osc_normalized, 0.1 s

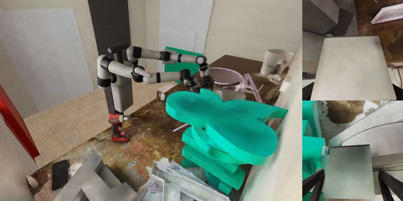R 643 95 234, 59 5 -81, -8 100 0, 75. L 622 315 227, 46 9 -88, -14 99 3, 49. Camera 793 -752 804, -47 68 -56, 83 56 0

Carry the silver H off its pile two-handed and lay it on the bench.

[-0.001, 0.001, -0.003, 0.000, 0.000, 0.000, -0.62, 0.000, 0.000, 0.000, 0.000, 0.000, 0.000, 0.85]
